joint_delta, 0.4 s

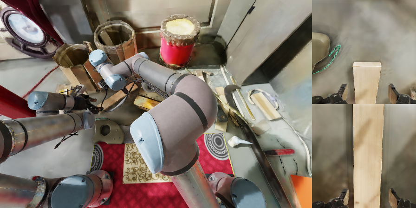R joints 128 -44 69 -116 -99 87, 550 236 43, 12 -13 -98, 75 66 0, 72. L joints 97 -78 142 -173 -116 52, 431 369 50, 36 -41 -84, 75 66 0, 73. Camera 76 7 764, 45 2 -89, 1 -100 -1

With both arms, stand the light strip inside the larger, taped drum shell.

R501520514468497497460 L499564512422501495460
